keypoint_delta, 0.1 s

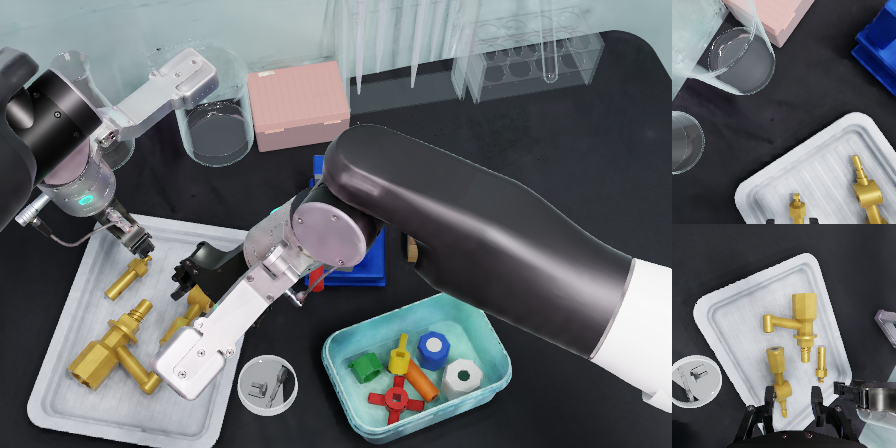R -128 733 369, -56 83 9, -69 -52 50, 35. L -219 774 471, 5 97 23, 74 12 -66, 33. Camera 852, 0 85 53, 100 0 0

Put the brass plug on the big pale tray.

R509486497503503498497498503 L500500500503501497496499503
